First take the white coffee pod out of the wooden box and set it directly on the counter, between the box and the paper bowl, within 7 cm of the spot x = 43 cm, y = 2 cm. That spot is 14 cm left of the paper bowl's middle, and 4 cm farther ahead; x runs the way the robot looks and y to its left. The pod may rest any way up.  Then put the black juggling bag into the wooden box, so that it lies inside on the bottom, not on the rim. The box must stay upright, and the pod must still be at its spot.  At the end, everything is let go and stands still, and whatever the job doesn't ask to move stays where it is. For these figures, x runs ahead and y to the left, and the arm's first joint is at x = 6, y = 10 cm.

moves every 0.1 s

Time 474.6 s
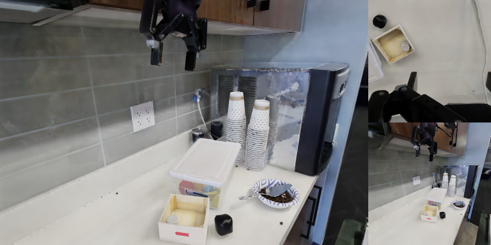C519 R498512352486598489438483424088e615460306

R503515500501494500500
R506529501502488500500
R506528501502488500500
R508535501502486500490
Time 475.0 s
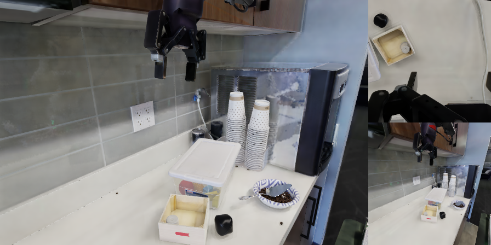C519 R499519352488599488444484419087e615460306

R509538501503483501490
R510538501503483501493
R512541502504482501495
R513543502504481501495
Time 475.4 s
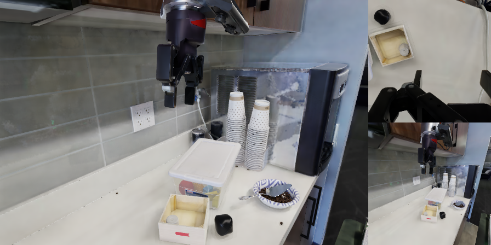C519 R501531352491599488458485410075e615460306

R513539502504482501500
R513541502504481501495
R513542502505480501495
R512538502505481501500
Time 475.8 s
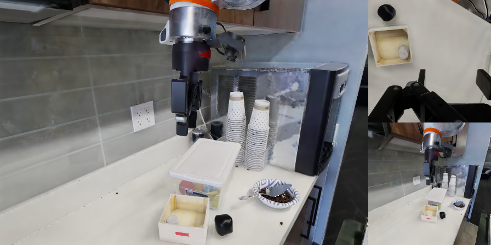C519 R504544353493599489475487404068e616459307

R511541503504481501495
R510542504504480501495
R509540505504481501500
R506542507504481501494
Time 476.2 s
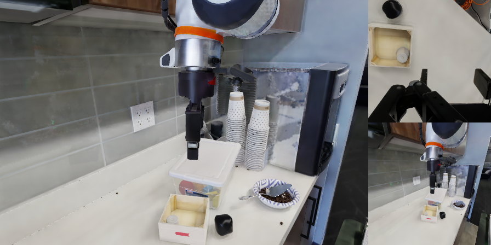C519 R507556353495599490493490401062e615459308

R504544508504480501494
R502540509503481501500
R500542511503481500495
R497543513503480500495
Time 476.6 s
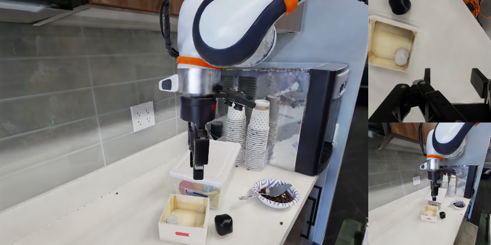C519 R508569355496600492511492401053e611459312

R496540513503481500500
R493541516503481500493
R491542518504480500493
R490538518503481500495
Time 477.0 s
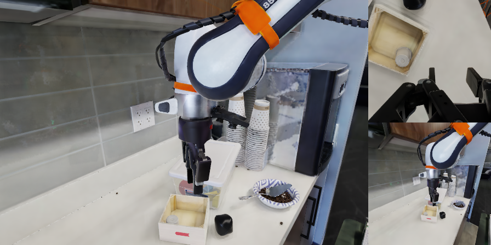C519 R507581359498600494528495404044e603458317

R487538520503480500500
R484538523503480500500
R482533523503481500500
R478533526503481500500
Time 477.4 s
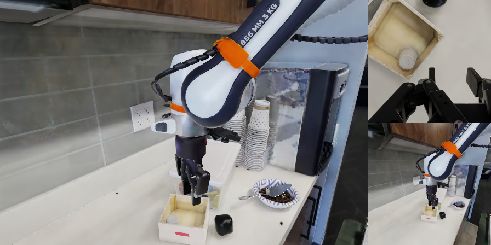C519 R505592364499600496545497411044e593459323

R476532528503481500500
R478525525503484500500
R479522524503486500500
R480518522502488500500
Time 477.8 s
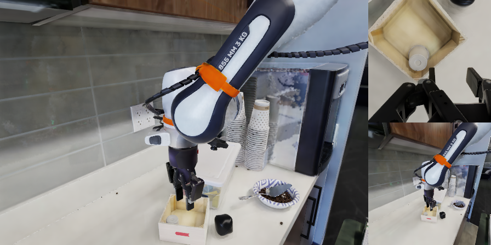C519 R500600370500600498558498418044e583462328

R482515520502490500500
R484512519502493500500
R485510518502495500500
R487508517502496500500
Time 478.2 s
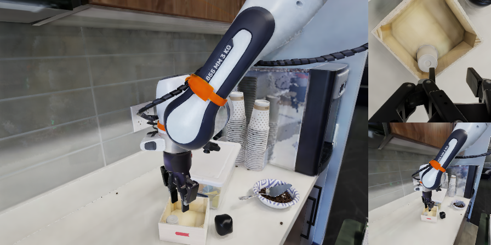C519 R497604373500600498562499422044e577464332

R488506516501497501500
R489505515
R490505515
R491505514
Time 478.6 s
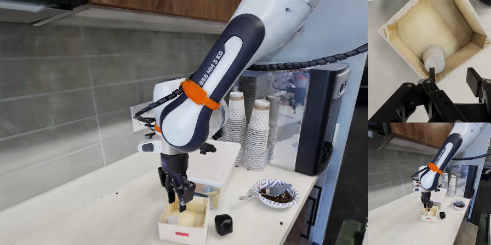C519 R495606375500600499563499423044e575466333

R491504513
R493503511
R494501509
R495500508
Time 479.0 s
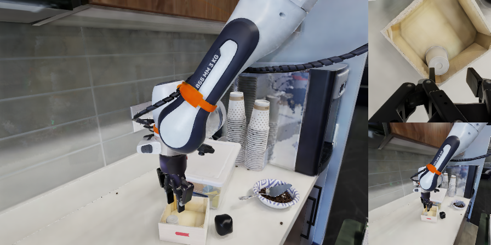C519 R494608376500600499563499423044e573467334

R495499508
R496498507
R497499506
R498499504
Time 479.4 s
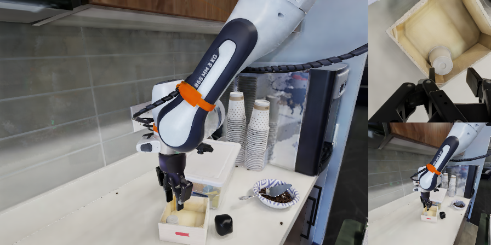C519 R493607378499600499564500423044e573467335

R499500502
hold
hold
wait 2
R499510499500501500500
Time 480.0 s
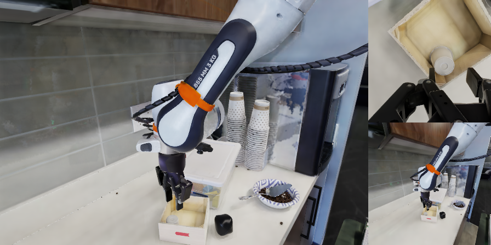C519 R493607378499600499564500423044e572467335

R497520499
R498520498
R498523498500502499500
R498522498
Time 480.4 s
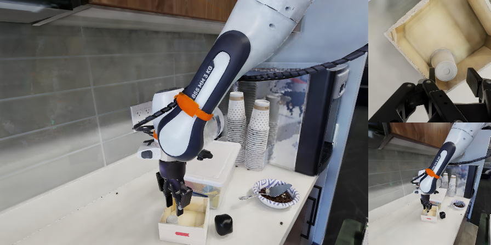C519 R493613378499600499564500423044e569469337

R497516498
R497515498
R497513498
R497511498
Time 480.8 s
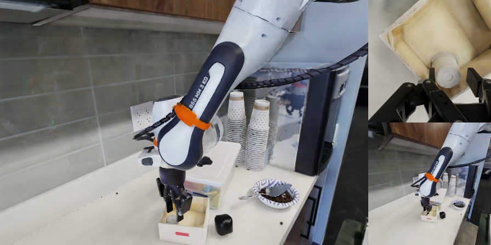C519 R493618378500600499564499423044e566471339

R497511498
R497510498
R498509497
R498509497
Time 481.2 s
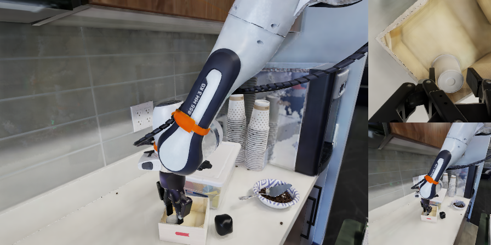C519 R493621378500600499564499423044e564473340

R498509497
R498506497
R498504497
R497501497
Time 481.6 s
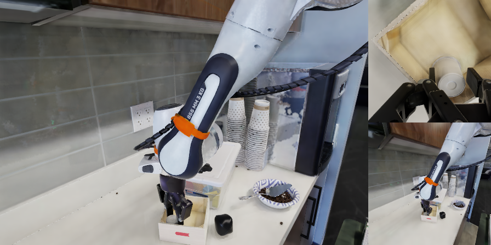C519 R493623378500600499564499423044e563474340

R497500497
R498499497
R498500497
R498500497
R499500497
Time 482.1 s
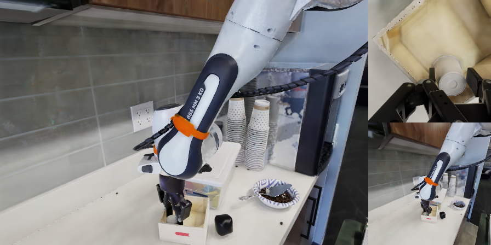C519 R492623378500600499563500423044e563474340

R499500498
hold
hold
hold
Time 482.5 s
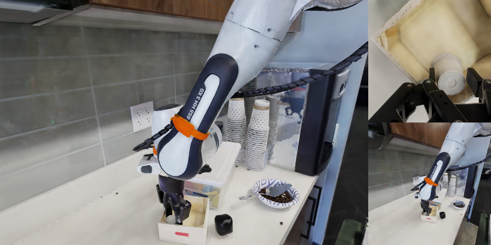C519 R492623378500600499563500422044e563474340

hold
hold
R500500500500500500460
R500500500500500500460
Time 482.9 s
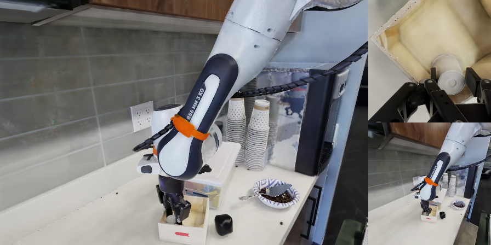C519 R492623378500600499563500422036e563474340

R500500500500500500460
R501500500500500500469
R501500500500500500469
R501500500500500500469
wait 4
R507490505
R513480509
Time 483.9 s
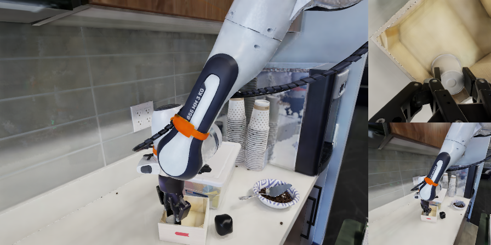C519 R492622378500600499563500422032e564473340

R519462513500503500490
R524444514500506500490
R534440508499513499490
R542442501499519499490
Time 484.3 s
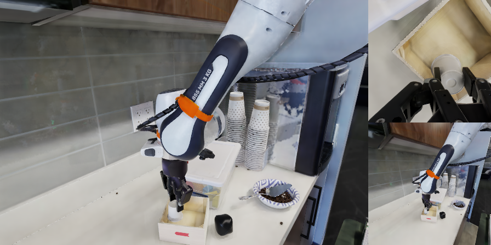C519 R495611383499600501556501417032e571469338

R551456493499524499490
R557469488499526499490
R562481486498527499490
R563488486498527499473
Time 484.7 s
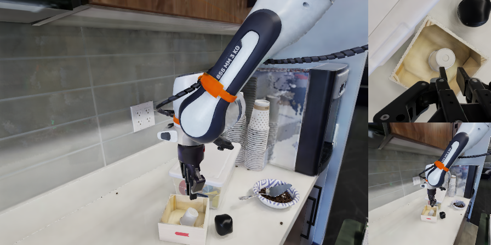C519 R508604383500600500533500405013e582463332

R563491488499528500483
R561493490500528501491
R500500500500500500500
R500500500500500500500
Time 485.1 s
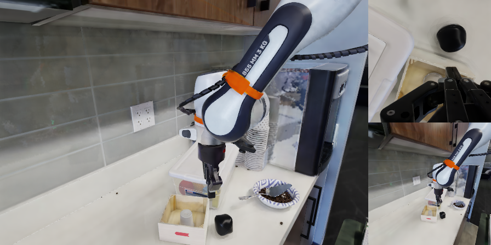C519 R519603381500600500514499401000e590460329

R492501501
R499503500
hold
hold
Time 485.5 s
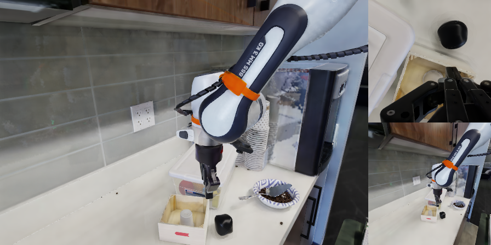C519 R518604381501600499515499401000e589461329

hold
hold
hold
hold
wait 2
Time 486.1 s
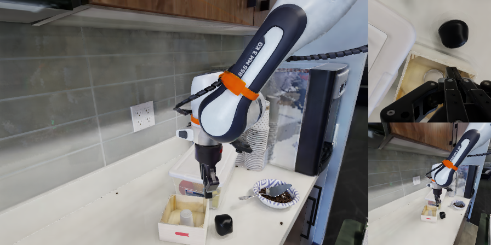C519 R518604381501600499515499401000e588461329

R489500500499493500528
R477500501500485500528
R478501501499485500524
R475504500499483500540
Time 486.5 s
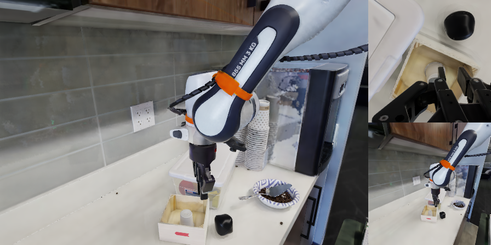C519 R513603382500600500524500403025e586462330

R477506499499482499537
R478506498499483499529
R480507498499484499521
R483507498499485499512
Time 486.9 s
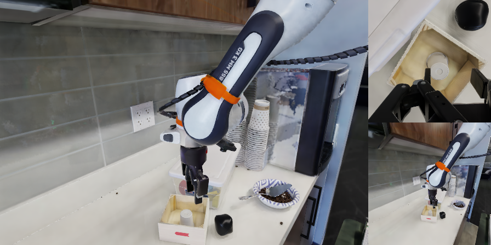C519 R507605382500600500537500407057e581463333

R486506498499487499500
R488505498499489499500
R489504498499490499500
R490504498499490500500
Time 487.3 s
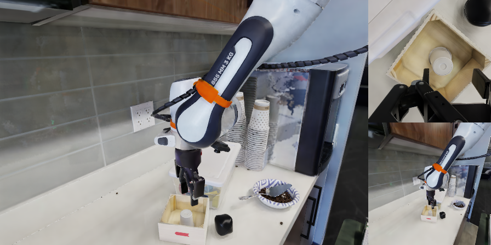C519 R504607383500600500545500411058e578465334

R490504497499490500500
R492504497499491500500
R494503497499493500500
R496501497499494500500
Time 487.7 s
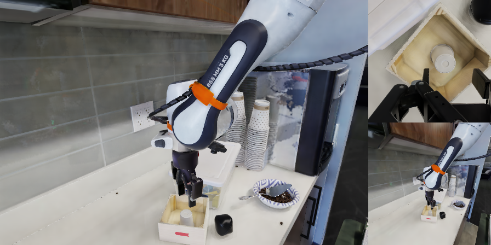C519 R502608383500600500549500413058e576465335

R497500497499496500500
R498499497499496500500
R499499497499497500500
R499499497
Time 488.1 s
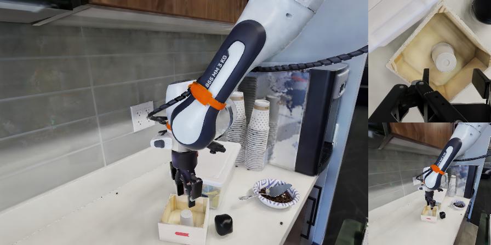C519 R501608383500600499551500414058e576466335

R500499498
hold
hold
hold
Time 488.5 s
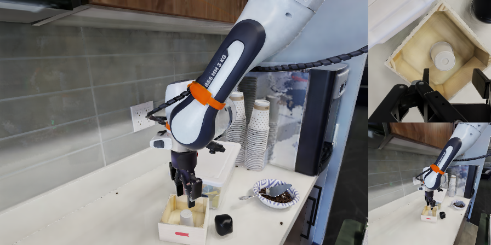C519 R501608382500600499552499415058e576466335

hold
hold
R501511501
R500523502
R500522502
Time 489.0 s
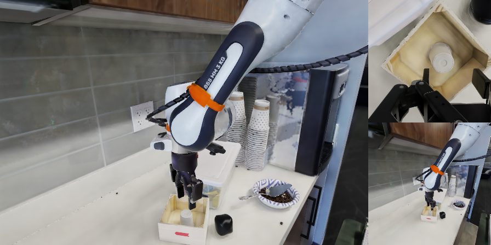C519 R502610381501600498552498415058e575466336

R498527503
R496527505
R495522505
R495520505
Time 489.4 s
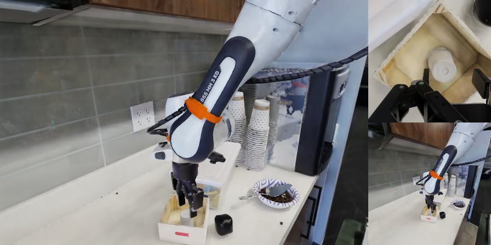C519 R502617381502600497552497415058e571469338

R495518505
R496515505
R496514504
R496513504
